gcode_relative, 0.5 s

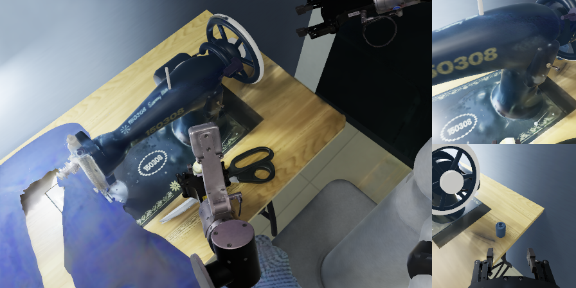R 419 -118 113, 65 60 -47, 68 -73 1, 51. L 353 232 27, 72 -37 -59, -46 -89 0, 27. Camera 93 433 783, 33 -31 -89, -69 -73 0

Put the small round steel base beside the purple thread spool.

T1 G91 G1 X0.0 Y0.0 Z0.0 A0.0 B0.0 C0.0 S52.2
T2 G91 G1 X-20.6 Y-6.7 Z15.9 A0.0 B0.0 C0.0 S18.2
